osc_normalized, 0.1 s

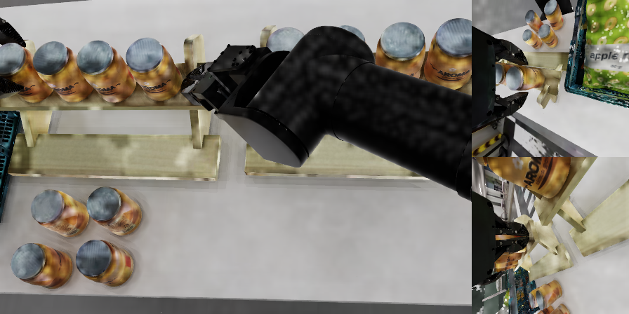R 554 22 153, 43 58 -69, -80 60 0, 0. L 577 303 191, 4 -34 -94, 99 15 -1, 73. Camera 158 -192 853, 35 19 -92, 4 -98 -19

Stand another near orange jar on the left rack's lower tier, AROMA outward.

[-0.002, 0.000, -0.002, 0.000, 0.000, 0.000, 1.00, 0.000, 0.000, 0.000, 0.000, 0.000, 0.000, -0.65]
